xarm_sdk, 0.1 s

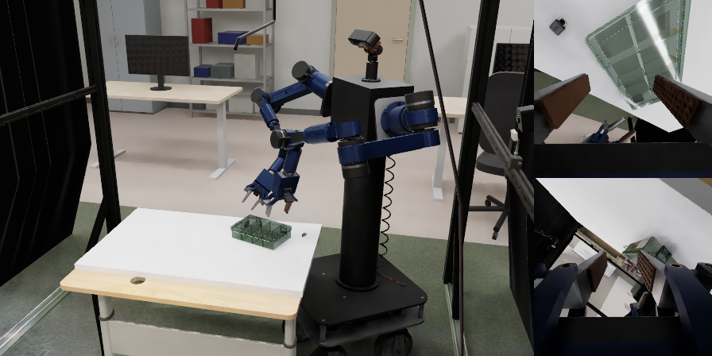R 396 -132 80, 72 61 -35, -67 44 -60, 40. L 344 41 98, 13 -27 -95, 98 20 8, 75. Camera 980 1676 882, -32 -88 -34, -94 34 0
right.set_servo_cartesian([396.5, -132.2, 79.5, -119.9, 46.1, -72.2])
right.set_gripper_position(453)
left.set_servo_cartesian([344.1, 41.0, 98.0, 175.5, 17.0, 100.1])
left.set_gripper_position(848)

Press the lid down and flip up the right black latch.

right.set_servo_cartesian([396.4, -132.1, 79.7, -144.3, 64.8, -101.3])
right.set_gripper_position(478)
left.set_servo_cartesian([348.3, 35.7, 92.1, 175.4, 16.1, 92.1])
left.set_gripper_position(850)
